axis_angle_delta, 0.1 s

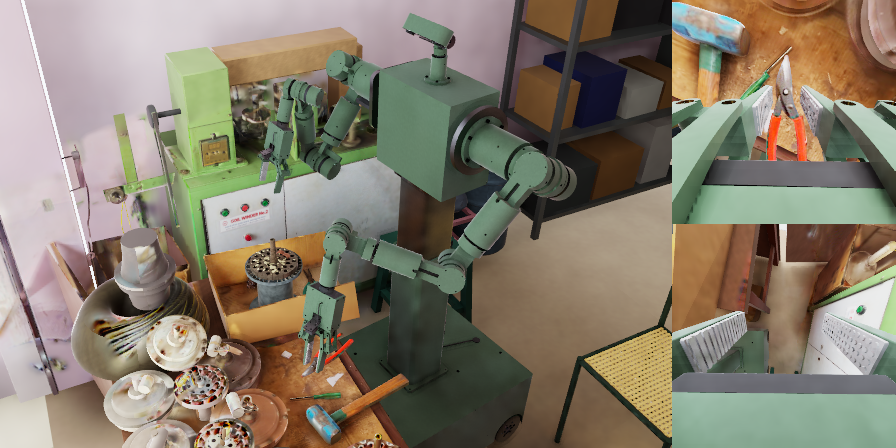R 311 -427 199, 27 0 -96, 1 -100 0, 85. L 555 222 78, 25 8 -97, 29 -96 0, 34. Camera 1213 1297 1374, -46 -68 -56, -83 56 0

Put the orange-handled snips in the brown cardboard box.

left position: -0.7 -2.7 1.1; rotation: -0.30 -0.09 -0.95 5.2; gripper: 2.4
